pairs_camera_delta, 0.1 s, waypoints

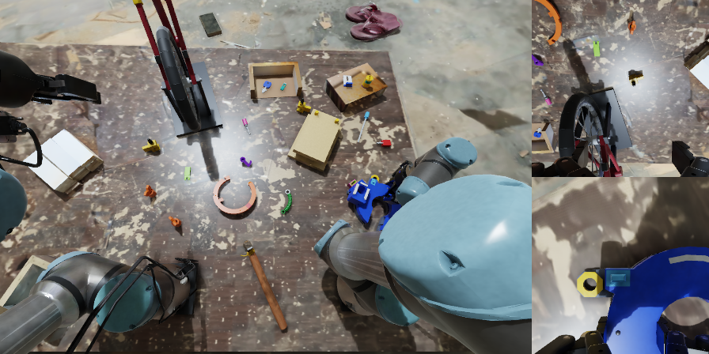R 432 53 786, -2 36 93, -47 82 -33, 51. L -373 -153 427, -5 -14 99, -100 3 -5, 87. Camera 780, 2 -36 -93

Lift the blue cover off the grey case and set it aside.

R: position x=+2 y=-11 z=-27 rotation rx=+0.6 ry=+0.0 rz=-0.2 grip=-40
